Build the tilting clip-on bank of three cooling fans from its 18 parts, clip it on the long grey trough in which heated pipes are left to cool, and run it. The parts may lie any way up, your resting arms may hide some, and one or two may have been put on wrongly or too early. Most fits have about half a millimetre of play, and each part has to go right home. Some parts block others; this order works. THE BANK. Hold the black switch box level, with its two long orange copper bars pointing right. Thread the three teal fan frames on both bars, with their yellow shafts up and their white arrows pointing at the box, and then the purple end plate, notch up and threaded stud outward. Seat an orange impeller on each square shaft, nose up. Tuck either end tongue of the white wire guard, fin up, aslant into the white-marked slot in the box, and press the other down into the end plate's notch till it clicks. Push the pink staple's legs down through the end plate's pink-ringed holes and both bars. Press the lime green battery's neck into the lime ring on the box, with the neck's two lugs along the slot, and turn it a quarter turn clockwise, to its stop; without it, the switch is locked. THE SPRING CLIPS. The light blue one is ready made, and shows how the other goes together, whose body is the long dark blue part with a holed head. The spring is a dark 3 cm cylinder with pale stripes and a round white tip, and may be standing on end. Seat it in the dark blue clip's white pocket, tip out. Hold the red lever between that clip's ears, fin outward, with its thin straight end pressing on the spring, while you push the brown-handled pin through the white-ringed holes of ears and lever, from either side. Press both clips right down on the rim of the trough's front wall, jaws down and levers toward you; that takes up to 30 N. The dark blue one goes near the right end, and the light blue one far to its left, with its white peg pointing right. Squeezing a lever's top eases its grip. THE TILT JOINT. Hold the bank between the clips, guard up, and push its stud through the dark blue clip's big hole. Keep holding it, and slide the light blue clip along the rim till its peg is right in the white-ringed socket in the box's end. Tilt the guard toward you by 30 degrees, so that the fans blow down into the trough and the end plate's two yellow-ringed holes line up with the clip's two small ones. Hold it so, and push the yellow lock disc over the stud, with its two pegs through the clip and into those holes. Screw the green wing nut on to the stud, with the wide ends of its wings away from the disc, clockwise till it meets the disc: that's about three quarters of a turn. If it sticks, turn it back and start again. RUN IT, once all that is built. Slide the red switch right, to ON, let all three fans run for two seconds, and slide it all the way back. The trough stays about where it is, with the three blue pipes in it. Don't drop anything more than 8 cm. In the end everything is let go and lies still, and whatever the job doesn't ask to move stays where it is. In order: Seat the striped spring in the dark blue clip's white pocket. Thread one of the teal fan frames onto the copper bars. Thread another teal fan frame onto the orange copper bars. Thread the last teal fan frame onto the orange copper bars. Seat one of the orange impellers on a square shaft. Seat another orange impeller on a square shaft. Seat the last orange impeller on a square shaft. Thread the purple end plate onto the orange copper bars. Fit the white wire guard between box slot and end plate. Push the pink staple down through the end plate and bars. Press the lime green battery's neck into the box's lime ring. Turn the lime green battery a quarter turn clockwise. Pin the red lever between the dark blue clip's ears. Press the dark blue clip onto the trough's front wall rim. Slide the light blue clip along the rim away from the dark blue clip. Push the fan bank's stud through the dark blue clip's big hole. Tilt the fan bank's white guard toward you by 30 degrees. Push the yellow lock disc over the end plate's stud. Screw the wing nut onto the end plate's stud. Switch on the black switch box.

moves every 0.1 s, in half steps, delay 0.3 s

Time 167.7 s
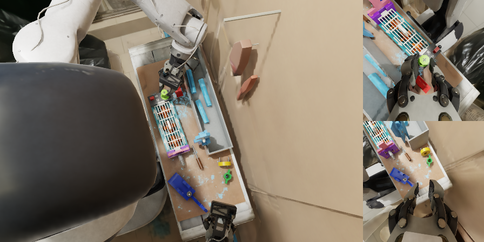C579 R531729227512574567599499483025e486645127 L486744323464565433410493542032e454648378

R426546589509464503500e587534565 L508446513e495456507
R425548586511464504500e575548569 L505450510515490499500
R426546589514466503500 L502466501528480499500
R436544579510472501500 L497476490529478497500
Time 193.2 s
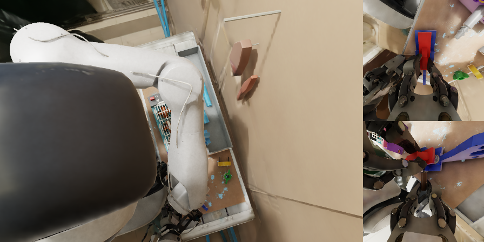C579 R495760227507567574562555444013e494655131 L504755237495600501567503574012e501649303

R509498505 L498500495
R509498503 L498502495
R509498503 L498502495
R509498503 L498500495
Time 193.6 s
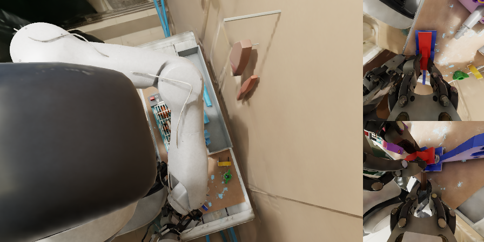C579 R495760227507567574562555444013e494655131 L504755237495600501567503574013e501649303

R509498503 L498500495
R509498503 L498502495
R509498503 L498502495
R509498503 L498500495
R509498503 L498500495
R509498503 L498502495
R509498503 L498502495
R509498503 L498500495
R509498505504500501490 L498500495
R507498505509500505490 L498502495
R508498503510500508490 L498502495
R508500503510500508490 L498500495
R508500503509500505490 L498500495
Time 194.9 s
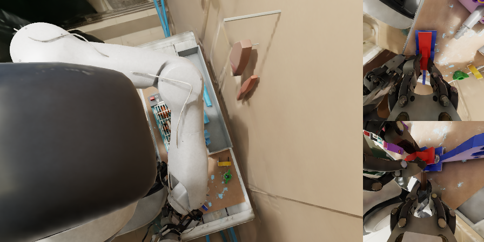C579 R495760227505566575560558445013e495655132 L504755237495600501567503574013e501649303

R508500503509500505490 L498502495
R507500505505502504490 L498502495
R508500503 L498500495
R508500503 L498500495
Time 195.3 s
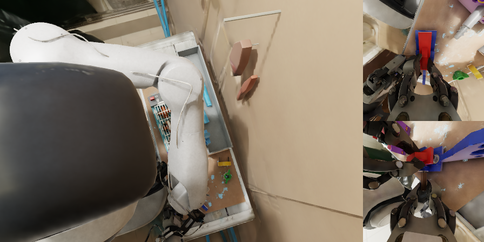C579 R495760227501561579557564449013e495656132 L504755237495600501567503574013e501649303

R508500503 L498502495
R508500503 L498502495
R508500503 L498500495
R508500503 L498500495
R508500503 L498502495
R508500503 L498502495
R508500503 L498500495
R508500503 L498500495
R508500503 L498502495
R508500503 L498502495
R503500499 L498500495
R499500497 L498500495
R496500494500500500490 L498502495
R496502494 L498502495
R498502495 L498500495
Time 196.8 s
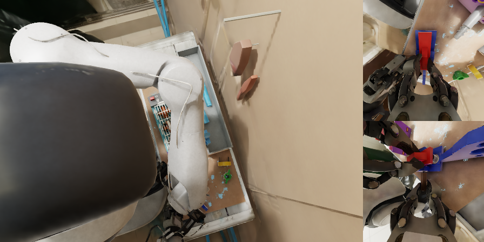C579 R495760227501560580556566450013e496656132 L504755237495600501567503574013e501649303

R497502497 L498500495
R497502497 L498500495
R497502497 L498500495
R497502497 L498500495
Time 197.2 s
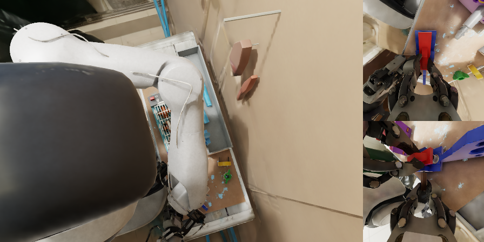C579 R495760227501560580556566450013e495656132 L504755237495600501567503574013e501649303

R497502497 L498500495
L499500496
L499500496
L499500496
L499500496
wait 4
L499500496
R502500501 L499500496
R505500504 L499500496
R508500507
R509500510
R508500507
R508500507
R508498507
R508498507
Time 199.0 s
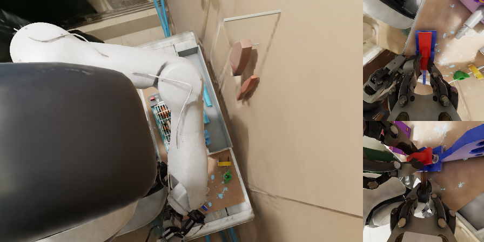C579 R495760227500560580556566450013e496656132 L504755237495600501567503574013e501649303

R508498507
R508498507
R508498507
R508498507
R508498507
R508498507
R508498507
R508498507
R508498507
R505498504
R502498501
R499498497
R501498498501500498514
R500496500500500500507
hold
R504498501
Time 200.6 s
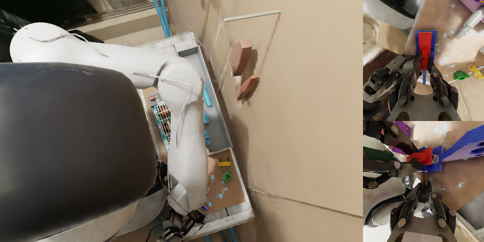C579 R495760226501560580556566450015e495656132 L503755237495600501567503574013e501649302

R506494502496500494500
R507492498489500488500
R506492500494502492479
R502492505501502498480
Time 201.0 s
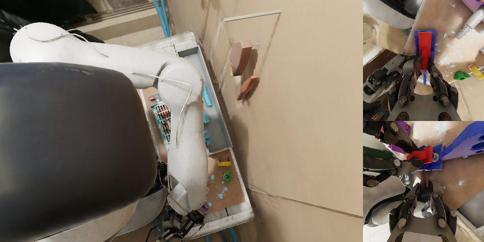C579 R494760226501562579557564449020e495655132 L503755237495600500567503574013e501649302

R503496503501500498486
R503496503501500498486
R503496503501500498486
R503496503
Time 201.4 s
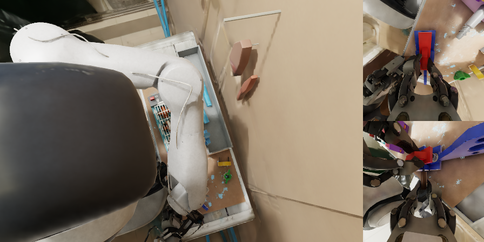C579 R494760225503564576559560447014e494655131 L503755236495600500567503574013e501649302

R503496503
R503496503
R503496503
R501498503
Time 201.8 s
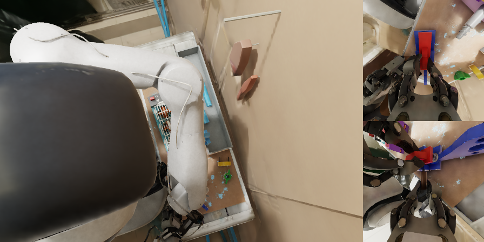C579 R494760225504565576559560446014e494655131 L503755236495600500567503574013e501649302

R501498503
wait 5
R500500500
R501500503
R504500506
R507500509
R509500510
R506500506
R505500504
R505500504
R506500502
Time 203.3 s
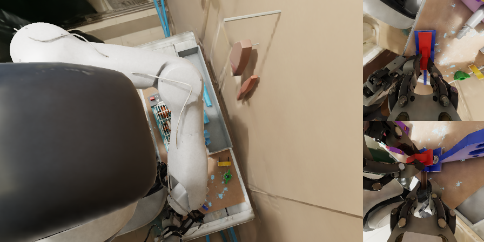C579 R495760226504564576559560446014e494655131 L503755237495600501567503574013e501649302

R506500502
R506500502
R506500502
R506500502
R506500502
R506500502
R506500502
R506500502
R506500502
R503498499
R501498498
R501498498500500500514 L501500498498500499514
R501500498500500500508 L501500498498500499511
R501500498500500500505 L501500498498500499508
R496506494 L504500501
R496506494 L504500501
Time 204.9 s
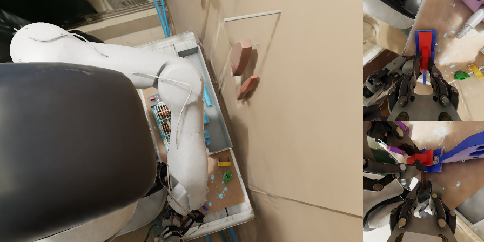C579 R495759227504564577560560447019e494655131 L503755236495600500567504574018e501649302

R496506494 L503500503
R498504495 L503500503
R497504497
R496486482 L504464501
R497470465 L506430502
R506442458501498498500 L505414515485484495500
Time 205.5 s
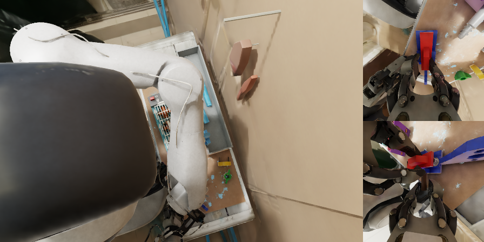C579 R496759227504564577560560447021e492653130 L503755236495600499567504574022e501648304

R511420457499494496500 L501420532471466492500
R536442458502472484500 L494438540472464496500
R556476454505452474500 L492454533475466500500
R567496456508444471500 L491468531478466503500
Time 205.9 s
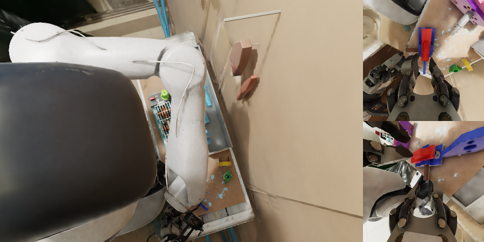C579 R494752220500564576561560449021e485649126 L503743238497600493561508579022e502644312

R561498464510442472500 L491474533480466503500e467518588
R550498479511450476500 L491478533479466505500e460516583
R541498491511460481500 L493480538479466505500
R532498501512464483500 L492480548477454511530
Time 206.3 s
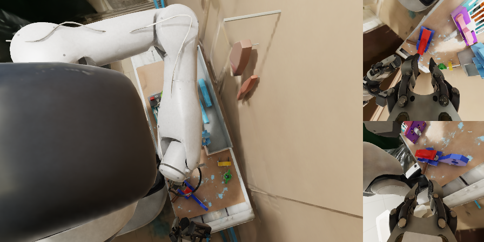C579 R501746211482561577583551478021e480646124 L501735245501597475539522589022e497649336

R528498504512468485500 L485480554473446516530
R525498509511470487500 L485482560469440521519e392526602
R523498512511470487500 L484486564468438525500e385506593
R526496524519460483500 L490492571473438529500
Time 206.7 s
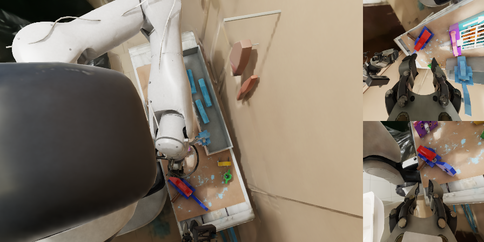C579 R508745209466558574592538512021e491649129 L499730255506591458505541591048e481655356

R527496533526452481500 L492496571474438531500
R528496548530448481500e572536561 L502496573474438533500
R526498558532448482500 L505500576474440538500
R524498559531456485500 L516502576475442540500
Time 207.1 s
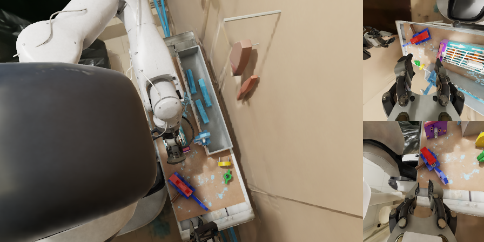C579 R513745212452553570588523542021e502652136 L496728267510581442457556571051e459658373

R517498553526462488500 L523502572477444541500
R508500531513478492500 L538502560480446544500
R502500511505494498500 L546502550482446547500
Re511488510 L564504542484448545500
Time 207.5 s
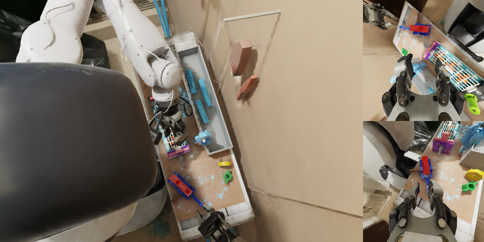C579 R518744223436545563571501571021e513657147 L498727280513572432418547534051e443655379

Re513484511 L574506537485448548500
L582510525487454544500
L584512519488458540500
L566514500493472525500
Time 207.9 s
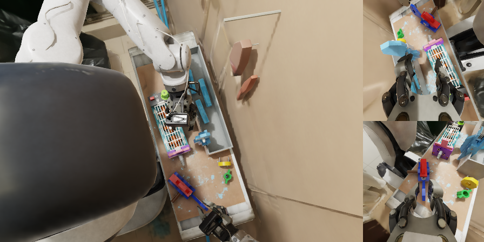C579 R518744224435544562569499572021e517658151 L506728288515568428402519498051e441655379

L548514485498484512500
Re509490510 L522506485498494506500
Re509490510 L510500497
L507496505
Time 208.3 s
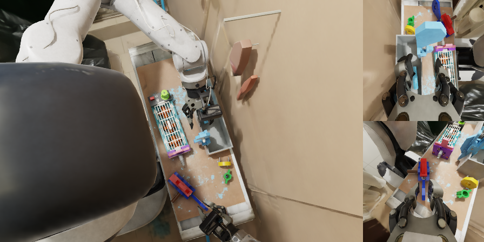C579 R518744224435544562569499573021e518657152 L521732288516567427405492471051e449659376

L505496504
L505496504
L505496504
L503498503
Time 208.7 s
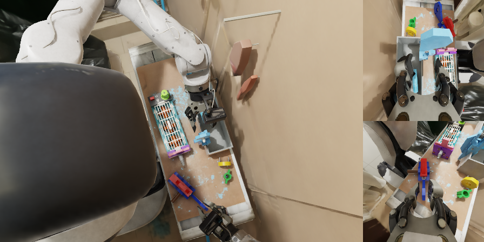C579 R518744224435544562569499573021e518656153 L522733288516567427405491470051e451660375

hold
hold
R496524505 L503502491492500497500
R490542509 L504506482487500493500
R485538507 L499510485491500497500
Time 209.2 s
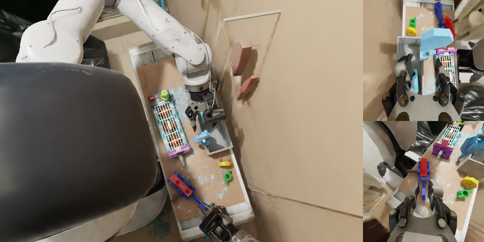C579 R518744224435544562569499573021e519656153 L522732288516567427405491470051e451660375

R490532505 L499508485490500499500
R494530504 L502506484489498496500
R494526506 L499508485491498497500
R494518506 L498508489492500499500
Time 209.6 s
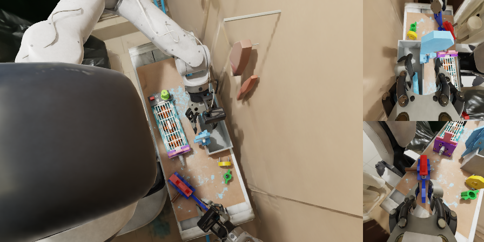C579 R517751225435545562569499573021e520660156 L523733285519560422405492471051e451662375

R496514505 L501506490492500499500
R497512501 L501506490494500498500
R497510501 L500506489494500498500
R497510501e505506515 L500504489494500498500
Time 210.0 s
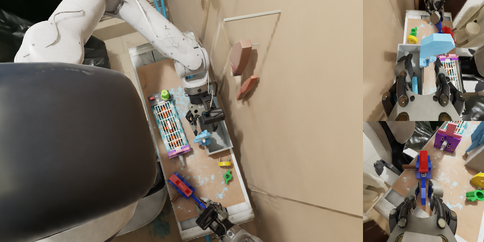C579 R516756226435545562569499573021e520663159 L523734283521555419405492471051e451664374

R497510501e507506515 L499506491494500498500
R498510499 L499504491494500498500
R499506502 L500504494
R497504501499498502478 L499502496
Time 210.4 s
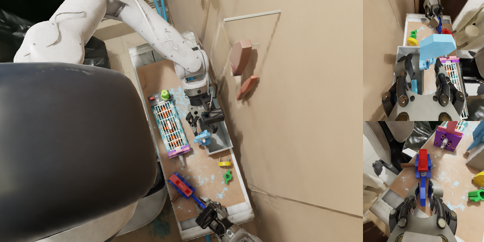C579 R516758226435545562569499573021e521664160 L523735281521551417404493471051e451666373

R496500501501498503478
R496500499499500502489
R496500499499500502489
R496500499499500502489
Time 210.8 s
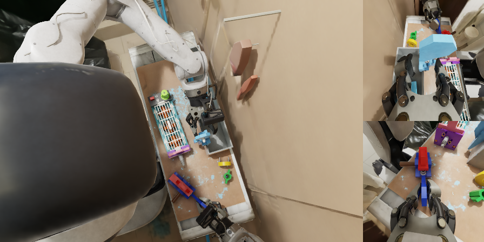C579 R517759226435545562568499573011e521664162 L523735281522550416404493471051e451666373

L499500497497500501460
L501500498497500501460
L500502500500500500461
L499502502502498501470
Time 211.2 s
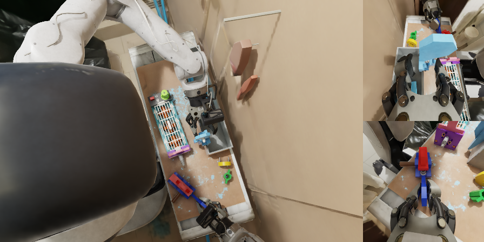C579 R517759226435544562568499573011e521664162 L523735280522549416404493471039e451666372

L499502502500498500470
L500502500500500500470
hold
hold
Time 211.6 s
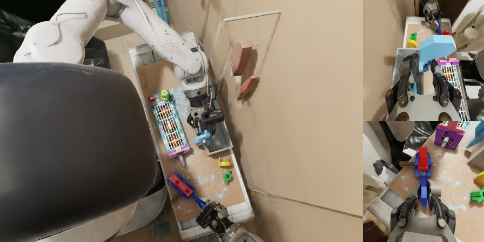C579 R516759226435544562568500573011e521665162 L523735280522549416405493471030e451667372

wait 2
R500480500 L499492502500502500490
R500460500 L499480504500504500490
R507422509503500492490 L496474518
R509394516503500484490 L494472528
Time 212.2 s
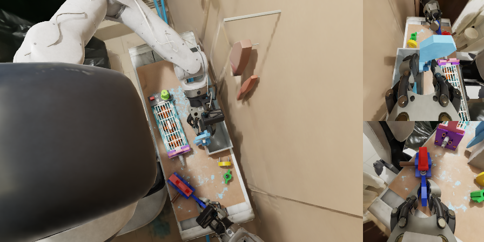C579 R515758226434544561568501573011e521662160 L523735280522549416405493471030e451666373

R512380532508500471490 L489482549
R514382545508498458490 L484488564
R514388558507492445490 L481494578
R515396567507488437490 L479496584
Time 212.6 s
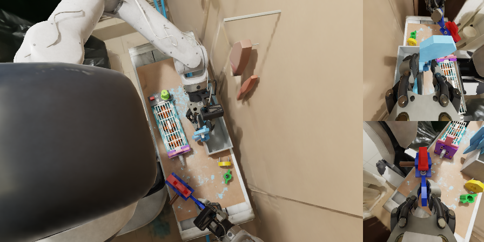C579 R515744227437549560567496574011e518654152 L522732285520550416404492473030e449663375

R512406574505484432490 L478498588
R510418574501482430490 L478498586
R506430574496478433490 L481498584
R504440573491476435490 L480496582
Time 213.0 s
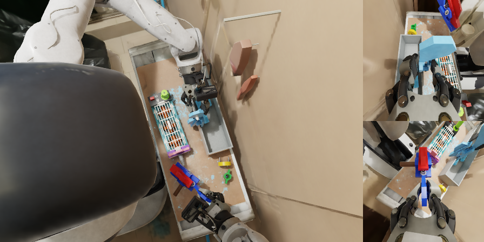C579 R518724239461573556552467579011e512642142 L517731303520549415404493473030e441658378

R504448573485472435490 L482496574
R502454573482470436490e567430600 L486496565
R498464565484474450490e556424607 L486496557
R499474551484478461490 L486496559
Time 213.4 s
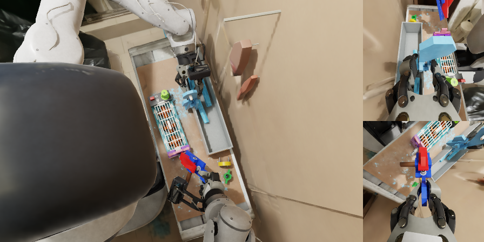C579 R520714251488587547525456586011e515636147 L512731317520550415404493473030e437654380

R502482543483480464490 L486496559
R501484540484482467490e518430606 L486498559
R504486544483482469490e505422612 L486498559
R509490539482484468490 L486496559
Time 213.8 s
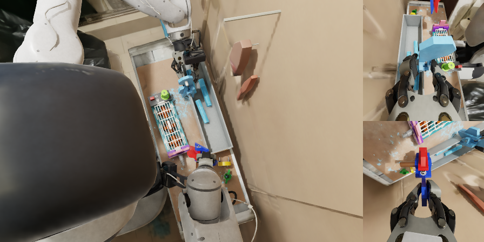C579 R521709261512593536498465593011e525623166 L509731329520549415404493473030e434652381

R507494541479484469490 L488496559
R503496539478484471490e472438622 L488496559
R502504541481484474490e462440620 L488496559
R508516532481486474490 L488494557
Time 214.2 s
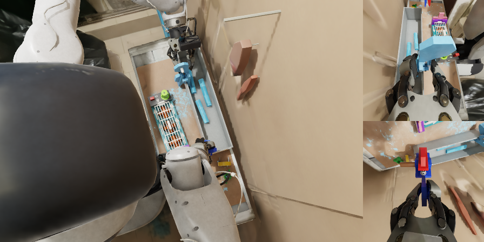C579 R522707269529592525481480596011e527612187 L505731341520549415404493473030e433651381

R504528518490492486490 L488496557e516492502
R501532509498498495490e483492547 L488496557e521494501
R499520502e484488526 L492498535
R504502501 L500496511
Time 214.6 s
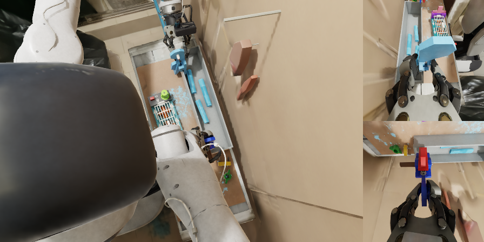C579 R523710275542589517469497595011e522604208 L502731354520549415404493473030e434651381

R505496504 L503494497
R503496503 L505494498
R503496503 L505494498
R503496503 L505494498
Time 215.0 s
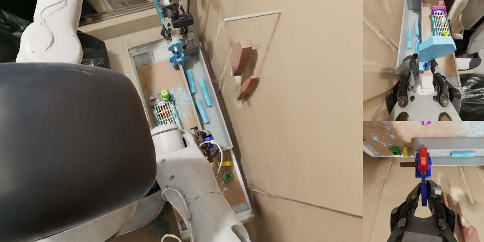C579 R522713275542589516470497595011e520604213 L500731359520550416404492473030e436650381

R501498503 L503496499
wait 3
R500508500 L499502497503506499490
R500516500501498498490 L495504496506510500490
R499528497 L497508497504506499490
R497536497e495508526 L499510497
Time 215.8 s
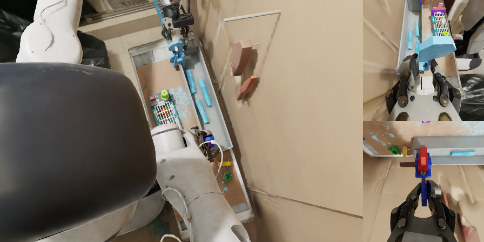C579 R523713276543589517470497595011e520604213 L500731359520550415404493473030e436650381

R499534497e493504527 L498514499
R503524499 L497516501
R501518498 L499516502e518498498
R501518498 L499516502e520496498
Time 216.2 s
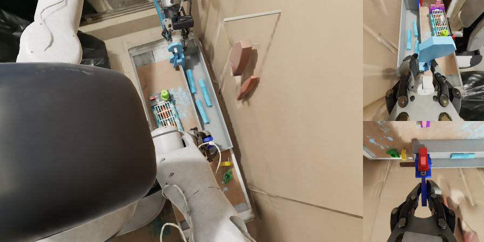C579 R522719276543589517469496595011e520606217 L500732358517551416403494477030e437650381

R501520498 L499510504
R499520497 L499504504
R498524495
R498526495
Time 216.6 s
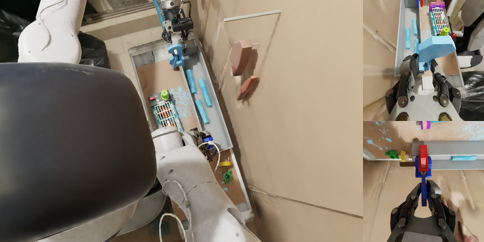C579 R523721276543588517469496595011e520607219 L500735358517551416403494477029e439650381

R496524494
R496520494
R496518494
R496516494 Le513490500
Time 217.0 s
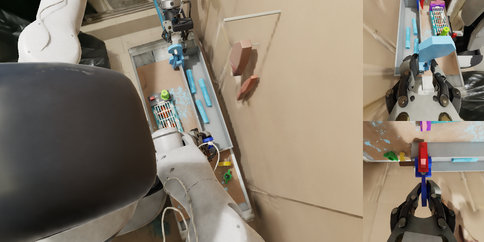C579 R523725276544588518469496595011e520610221 L500735358517551416403494477029e440650381

R495512496e510518495 Le513488500
R493514495e511520493
R493516495
R496516494
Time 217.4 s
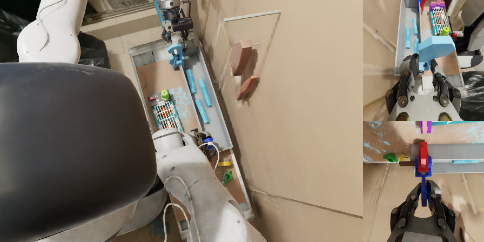C579 R523727276544588518469497595011e521612221 L500735358517551416403494477029e440649381

R496512494
R496508494
R496508494
R496508494
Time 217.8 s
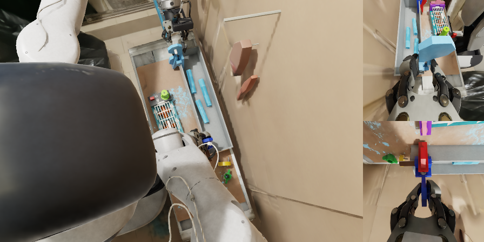C579 R523728276544588518469496595011e522614221 L500735358517551416403494476029e441649381

R496508494
R496508494
R496508494
R496508494
